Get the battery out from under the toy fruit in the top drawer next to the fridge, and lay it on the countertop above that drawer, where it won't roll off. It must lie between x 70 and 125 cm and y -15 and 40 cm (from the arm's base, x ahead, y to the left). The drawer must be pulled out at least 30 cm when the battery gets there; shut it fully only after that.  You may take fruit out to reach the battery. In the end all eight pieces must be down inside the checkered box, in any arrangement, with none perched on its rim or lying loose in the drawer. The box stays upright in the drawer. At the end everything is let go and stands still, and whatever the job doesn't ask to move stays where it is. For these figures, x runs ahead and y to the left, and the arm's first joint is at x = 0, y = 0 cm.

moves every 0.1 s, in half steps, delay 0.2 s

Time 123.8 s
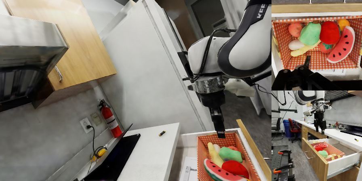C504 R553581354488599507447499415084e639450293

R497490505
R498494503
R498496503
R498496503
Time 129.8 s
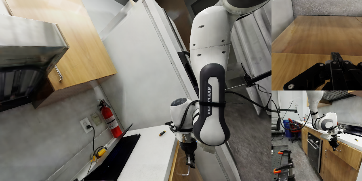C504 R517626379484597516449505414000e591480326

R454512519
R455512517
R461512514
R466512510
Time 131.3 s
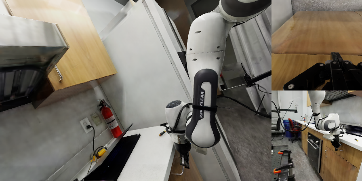C504 R511626382483597516448504415000e588483327

R489500503
R491498504
R491496504
R491496504
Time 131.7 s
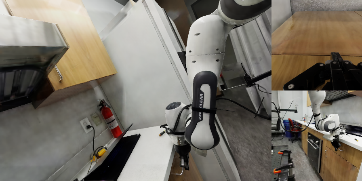C504 R511628381483597516447504415000e588484327

R491496504
R492496505
R492496505
R492496505
R492496505
R492496505
R501494498
R509492494
R535482477
R561470462
R593438444497498501540
R621410428492500498540
R628392428489500495540
R624386430489498495540
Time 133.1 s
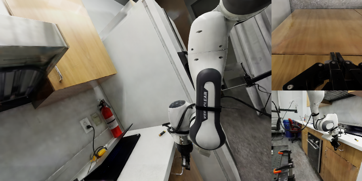C504 R514623378480597516447503415012e592479325

R610410438491496492540
R595436443492496490540
R578466452492496490540
R563488458494496491535
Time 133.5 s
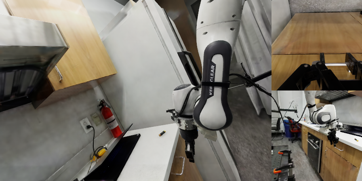C504 R523609374478597514447500415048e602468321

R555500468494498491527
R550504472494498491517
R549504473495498492508
R546502474495498492500
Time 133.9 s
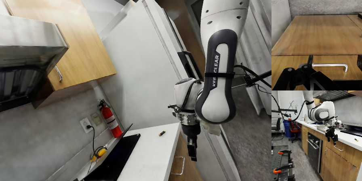C504 R525607372479597513447500415084e605465319

R545502476495498492500
R545502476495498492500
R545502476495498492500
R545500476495498492500
R545500476495498492500
R540500480497498493500
R535498481497498493500
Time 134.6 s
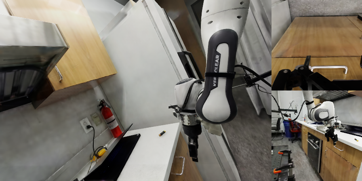C504 R527607371480597512447500415084e606465318

R532500482497498493500
R531500484496498495500
R529500483498498496500
R529500483498498496500
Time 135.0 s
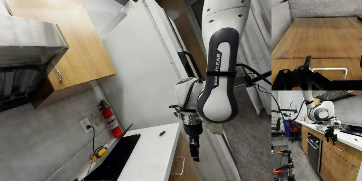C504 R527607371480597512447500415084e606464318

R529500483499498495500
R529500483
R528500484
R528500484
R528500484
R528500484
R528500484
R527498486
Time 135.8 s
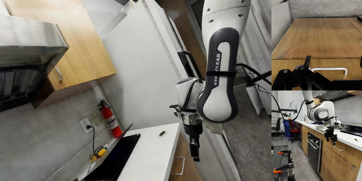C504 R528607370480597512447500415084e607464318

R520498491
R512498496
R507498500
R504500500
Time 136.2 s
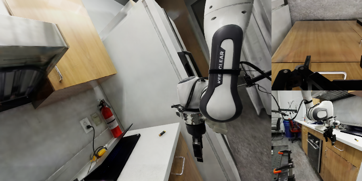C504 R530607369481598511447500415084e607463317

R503500502
R503502502
R503502502
R503502502
R503502502
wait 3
R502500504
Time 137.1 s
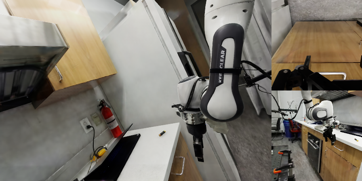C504 R531607368482598511448500415084e608463317

hold
hold
hold
hold
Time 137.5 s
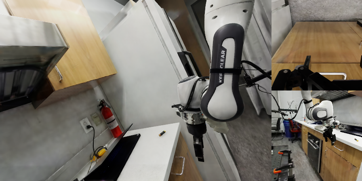C504 R531607369482598511448500414084e608463317

hold
hold
hold
hold
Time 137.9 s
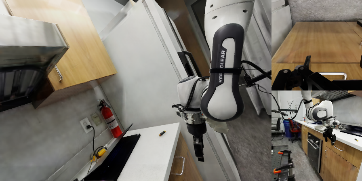C504 R531607369482598511448500414084e608463317

hold
hold
hold
hold
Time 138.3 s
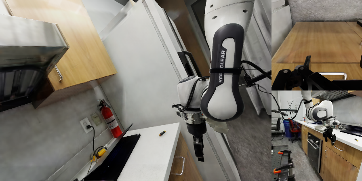C504 R531607369482598511448500415084e608463317

hold
hold
hold
hold
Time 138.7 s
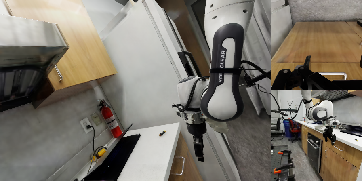C504 R531607369482598511448500415084e608463317

done
